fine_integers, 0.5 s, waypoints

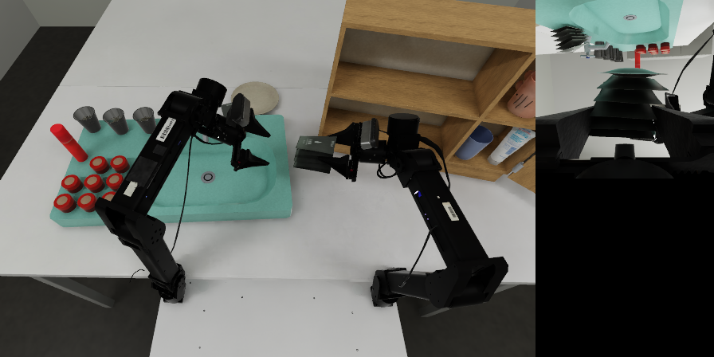R 284 -109 242, 24 95 -21, -97 25 2, 65. L 277 42 250, -3 -84 -54, 100 -3 -1, 87. Camera -193 29 837, 54 1 -84, 1 -100 0
28360,-10944,24155,-11463,15060,9501,6538,27721,4201,24953,16404,16057,-9009,8728

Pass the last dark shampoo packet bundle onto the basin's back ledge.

27416,-4636,22746,-13343,13781,10911,5558,27697,4198,24956,16405,16029,-9036,8780
